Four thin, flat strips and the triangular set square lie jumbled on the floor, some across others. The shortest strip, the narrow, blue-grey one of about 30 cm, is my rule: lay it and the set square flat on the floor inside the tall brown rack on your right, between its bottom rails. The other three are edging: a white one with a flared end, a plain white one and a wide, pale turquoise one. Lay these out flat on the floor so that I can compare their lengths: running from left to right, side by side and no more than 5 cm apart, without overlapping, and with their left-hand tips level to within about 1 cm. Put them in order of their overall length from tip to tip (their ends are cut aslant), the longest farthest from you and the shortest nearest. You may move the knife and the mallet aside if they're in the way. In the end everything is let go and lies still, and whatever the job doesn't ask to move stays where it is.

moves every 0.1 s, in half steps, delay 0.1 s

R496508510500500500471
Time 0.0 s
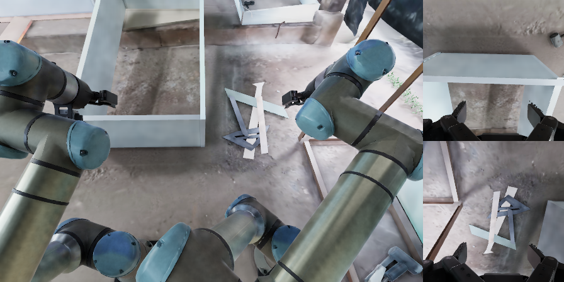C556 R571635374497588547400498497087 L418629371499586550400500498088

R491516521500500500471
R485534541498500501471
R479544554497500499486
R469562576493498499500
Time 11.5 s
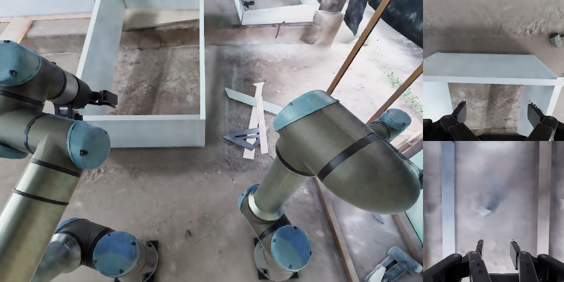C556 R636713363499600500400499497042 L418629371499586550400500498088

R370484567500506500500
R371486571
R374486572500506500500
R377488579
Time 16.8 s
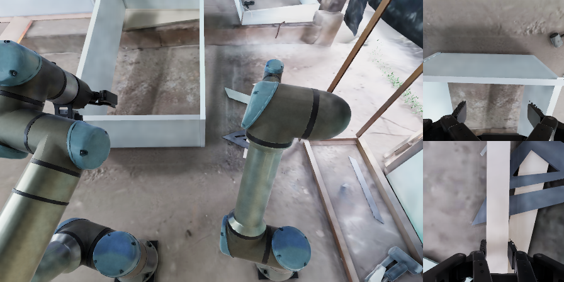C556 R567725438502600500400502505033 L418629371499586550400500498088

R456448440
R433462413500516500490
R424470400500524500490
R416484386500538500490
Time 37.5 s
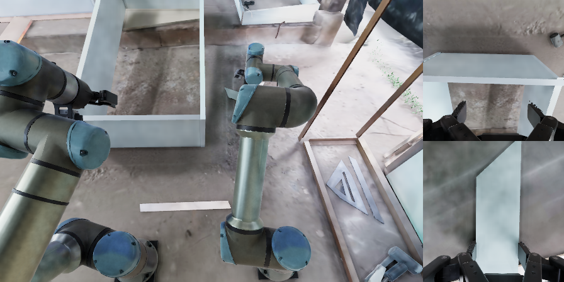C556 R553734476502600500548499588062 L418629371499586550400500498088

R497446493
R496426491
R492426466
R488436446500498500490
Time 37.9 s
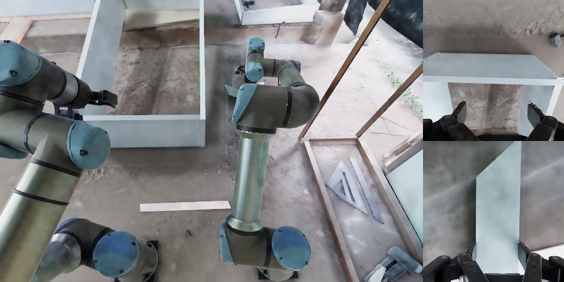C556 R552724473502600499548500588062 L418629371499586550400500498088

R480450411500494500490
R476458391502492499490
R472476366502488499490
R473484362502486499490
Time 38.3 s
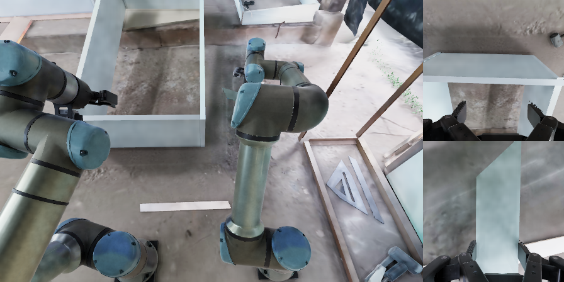C556 R548717454502600500544500590062 L418629371499586550400500498088

R475494357501482502490
R481496356501482502490
R490498357501482502490
R498498356502484499490
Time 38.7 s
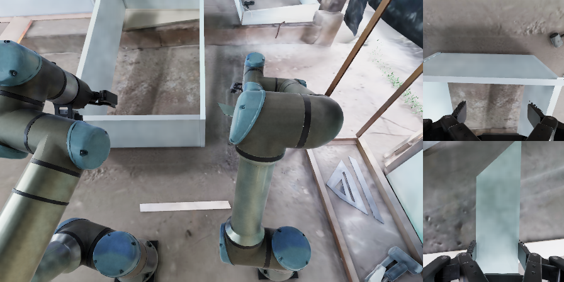C556 R544717427501600499533500594062 L418629371499586550400500498088

R507500356502482499490
R511502355500482500490
R517502365501482502490
R519502375501486502490
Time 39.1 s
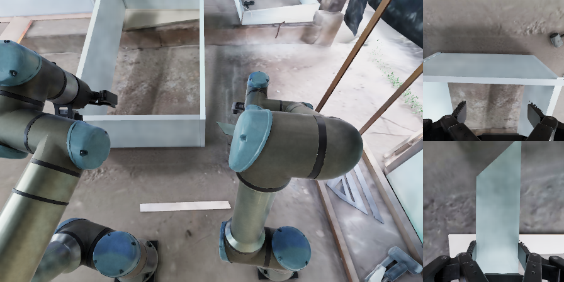C556 R546718401501600499523500597062 L418629371499586550400500498088

R508502390503486501490
R496504396502488499490
R468504403502486499490
R452502405500488500490
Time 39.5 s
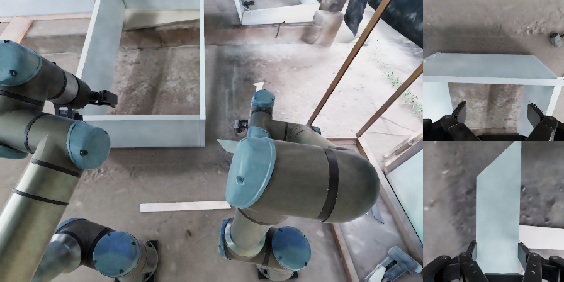C556 R546719381501600500515500599062 L418629371499586550400500498088

R422500411500486500490
R408500415500484500490
R388502423500484500490
R383500432501486502490
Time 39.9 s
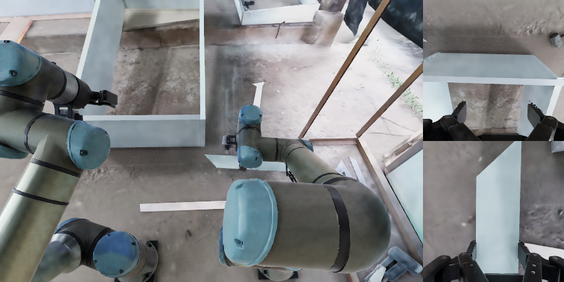C556 R530720365501600500505500600062 L418629371499586550400500498088

R374500442501490502490
R374498448501490502490
R371498456
R369498461
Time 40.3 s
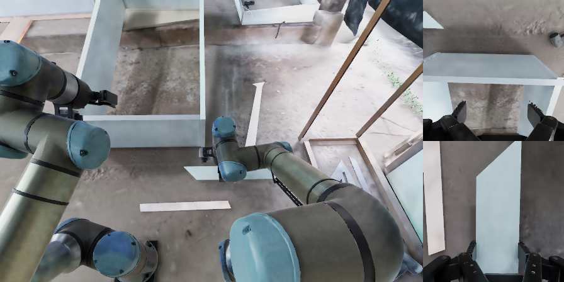C556 R507720355500600500499500600062 L418629371499586550400500498088

R371498467
R372498469
R385496474
R395496477
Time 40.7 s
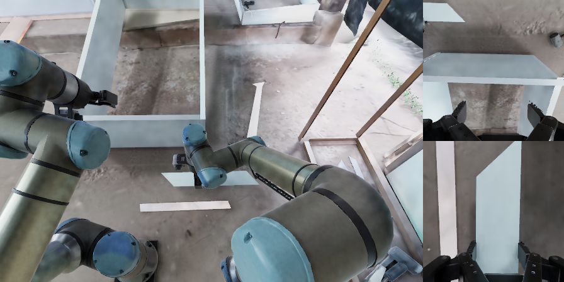C556 R484720348500600500499500600062 L418629371499586550400500498088

R414496482
R426498483
R445498488
R456498492
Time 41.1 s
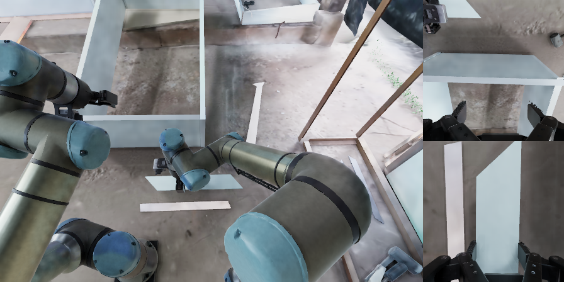C556 R470720345500600500499500600062 L418629371499586550400500498088

R475496497
R489496500
R498496501
R499496503
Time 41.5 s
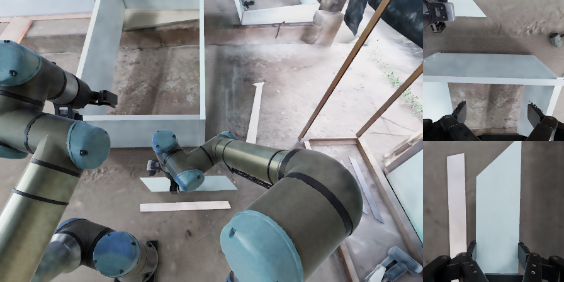C556 R467720344500600500499500600062 L418629371499586550400500498088

R498496501
R499496503
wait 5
R500518500
R499534498
R499552498
R500556496
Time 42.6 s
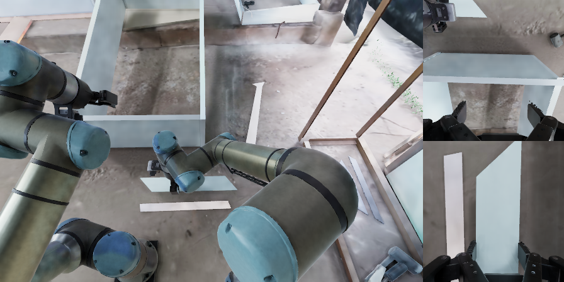C556 R467724345500600501499499600062 L418629371499586550400500498088

R501552497
R502544495
R501530497
R501524497
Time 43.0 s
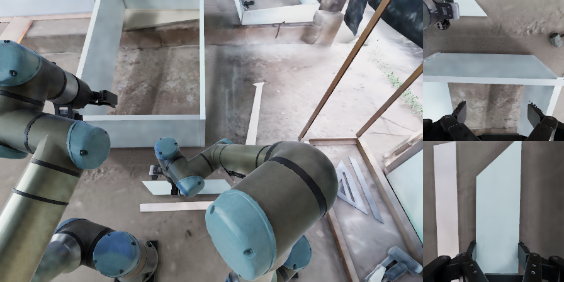C556 R467732345500600500499500600062 L418629371499586550400500498088

R501514497
R503508497
R503504497
R501502497
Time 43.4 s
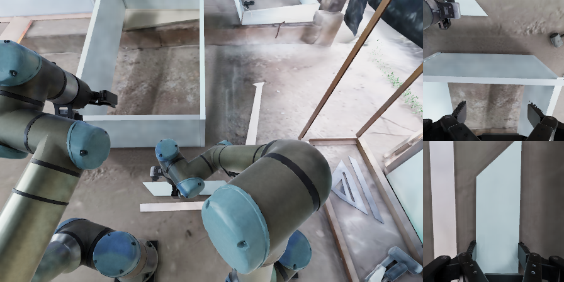C556 R467733345500600500499500600062 L418629371499586550400500498088

R501502497
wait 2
R501500497500500500523
R499500498500500500523
R500484500500500500523
R500468500500500500517
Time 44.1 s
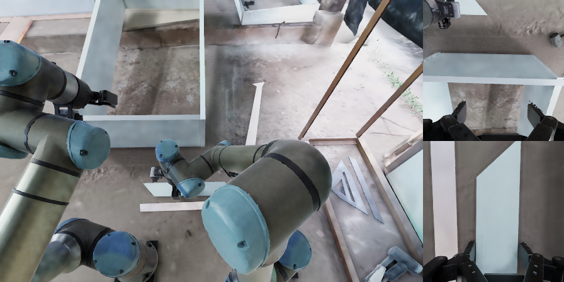C556 R467732344500600500499500600082 L418629371499586550400500498088

R509448505500500500506
R519440509
R547442519500496500500
R569448525500494500500
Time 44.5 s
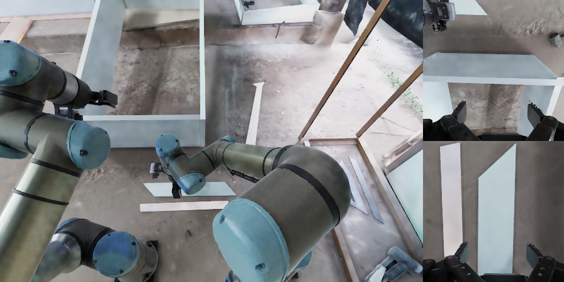C556 R471723345500600500498500600085 L418629371499586550400500498088

R603464535500484500500
R620476539500476500500
R632490547500462500500
R632496551500456500500
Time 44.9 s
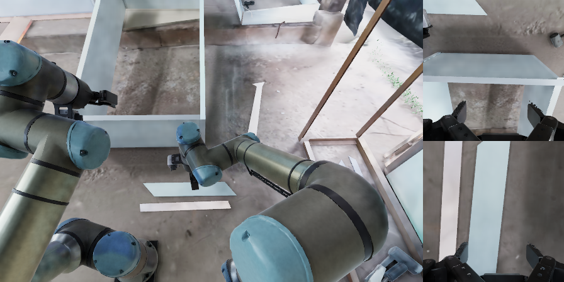C556 R491718352500600500484500599085 L418629371499586550400500498088

R626496562500452500500
R621496573500452500500
R610492588500450500500
R603490602500450500500
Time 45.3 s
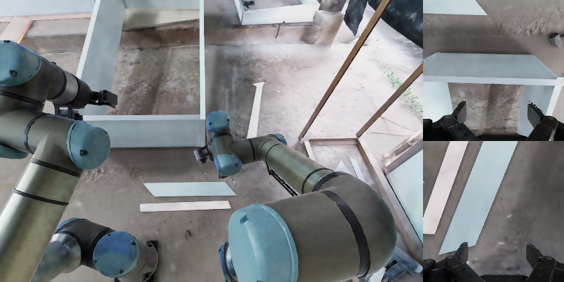C556 R513718365500600500455500589085 L418629371499586550400500498088

R591488614500450500500
R583488621500450500500
R574484630500448500500
R570482631500448500500
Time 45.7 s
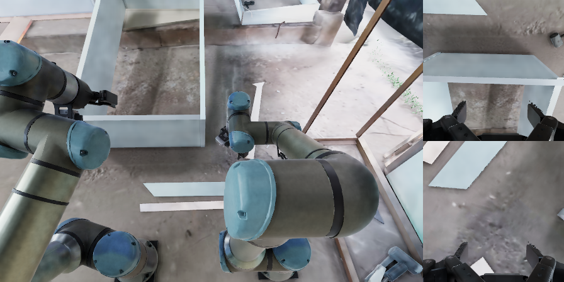C556 R528716386500600500429500570085 L418629371499586550400500498088

R568482632500448500500
R569482629500450500500
R570480627500452500500
R570478622500454500500
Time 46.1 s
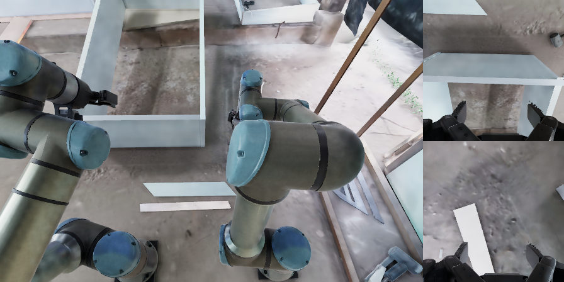C556 R541712410500600500410500544085 L418629371499586550400500498088

R568478610500462500500
R564478601500470500500
R555482581500484500500
R549484571500490500500
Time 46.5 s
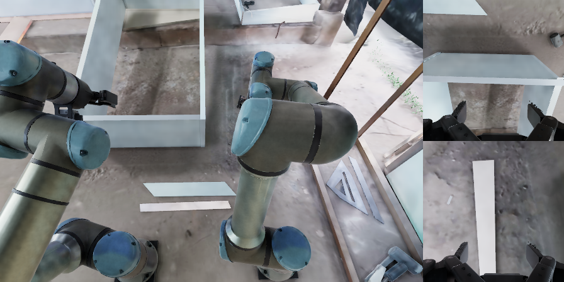C556 R552708429500600500403500525085 L418629371499586550400500498088

R536488550
R528490542
R515494520
R508498510
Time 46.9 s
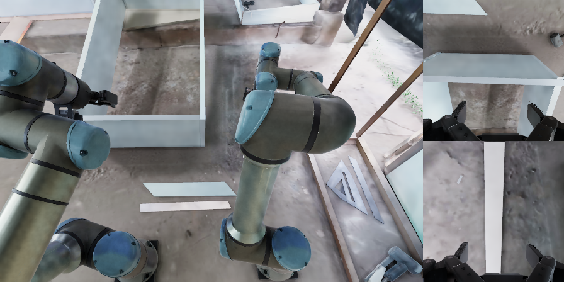C556 R557707436500600500403500523085 L418629371499586550400500498088

hold
hold
R503518507
R504536514
R506564524501500497500
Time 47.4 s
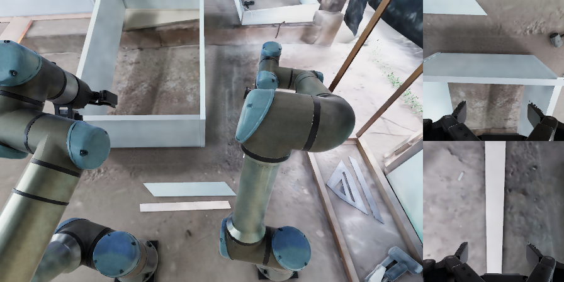C556 R558709438500600500403500523085 L418629371499586550400500498088

R507578527
R507586527
R507580521
R504568514
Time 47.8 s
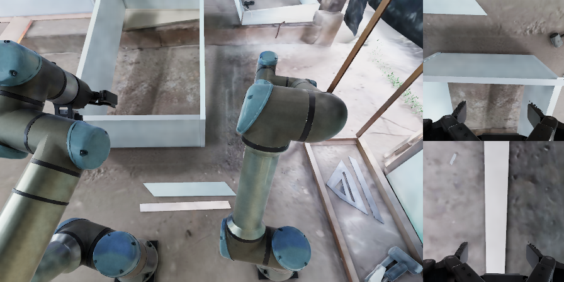C556 R559723442501600500403501523085 L418629371499586550400500498088

R503562507
R501548502
R502538499
R502518499
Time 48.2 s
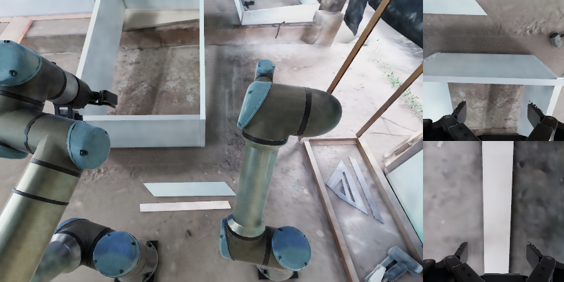C556 R559732443501600500403501523085 L418629371499586550400500498088

R501510497
hold
hold
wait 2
R500500500499500498460
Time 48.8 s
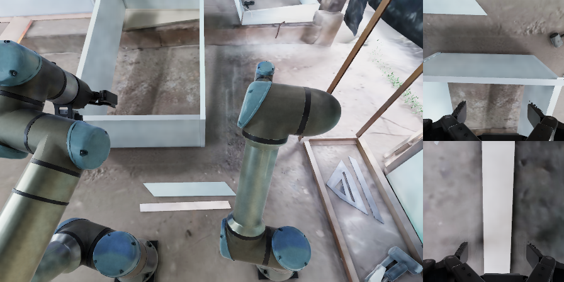C556 R559733443501600500403501523085 L418629371499586550400500498088

R500502500499500498460
R500500500499500498460
R499500503500500500460
R499498503500500500460
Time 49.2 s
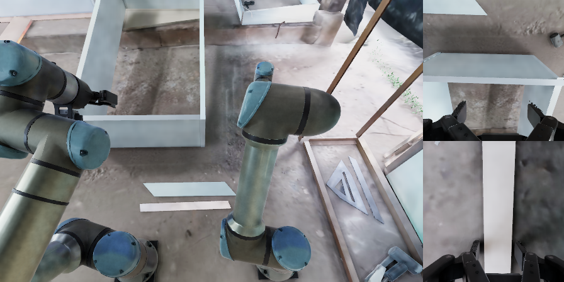C556 R559734443502600500403502523044 L418629371499586550400500498088

R501498502500500500460
R500500500500500500460
R500500500500500500460
R500484500500500500460
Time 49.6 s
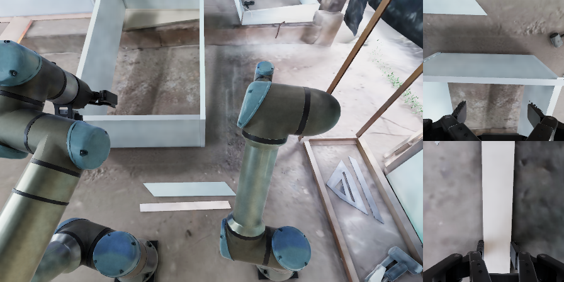C556 R559734443502600500403502523040 L418629371499586550400500498088

R500470500
R494444492
R489430485
R475432461502504499490
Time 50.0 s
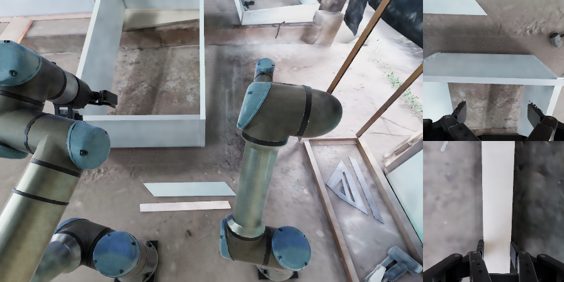C556 R558726442502600500403502523040 L418629371499586550400500498088

R465444441500508500490
R449464413500522500490
R439474400500532500490
R431490386501546502490
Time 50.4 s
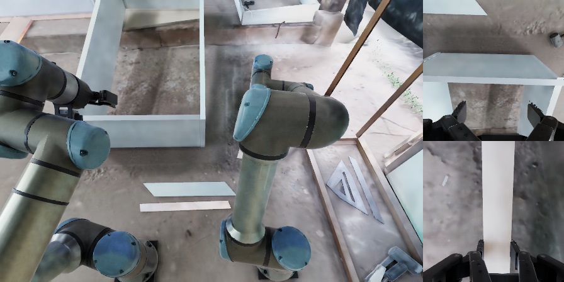C556 R550718428502600499406502534040 L418629371499586550400500498088

R428496385501552502490
R429502382501558502490
R427504381500558500490
R428502380500558500490
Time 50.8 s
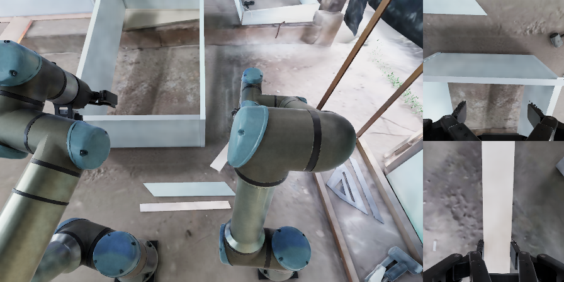C556 R537718407501600499423501564040 L418629371499586550400500498088

R427502383500556500490
R429502382502556499490
R429502382503556501490
R427500383503558501490
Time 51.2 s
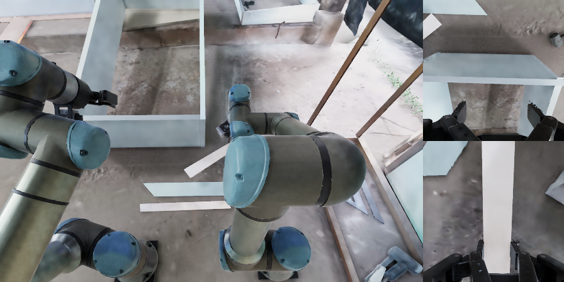C556 R524719385501600500451501587040 L418629371499586550400500498088

R426498386501556502490
R417500400500552500490
R414500414500548500490
R410500444500538500490
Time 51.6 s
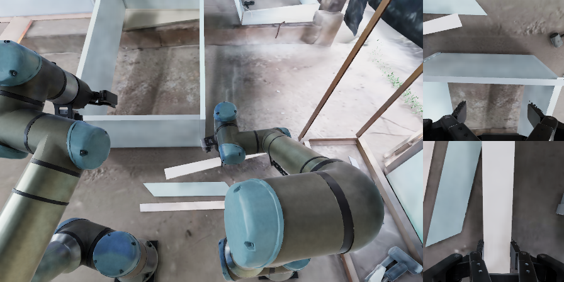C556 R509718367500600500483500598040 L418629371499586550400500498088

R409500464500530500490
R416500492500518500490
R424500504500514500490
R444500512500506500490
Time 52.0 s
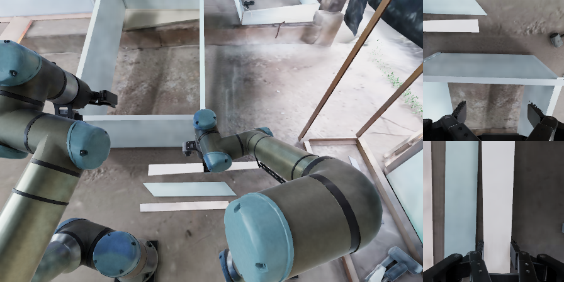C556 R494718363500600500498500600040 L418629371499586550400500498088

R455500512
R477500507
R489500505
hold
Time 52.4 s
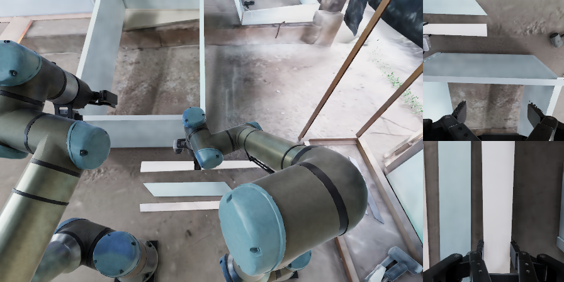C556 R489718365500600500499500600040 L418629371499586550400500498088

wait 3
R498504490
R497508477
R497520482
R499526498500502500490
R500528511
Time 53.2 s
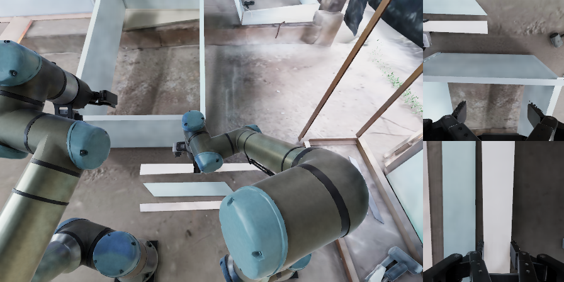C556 R488722363500600500499500600040 L418629371499586550400500498088

R505524511
R505524507
R504528505
R503536501
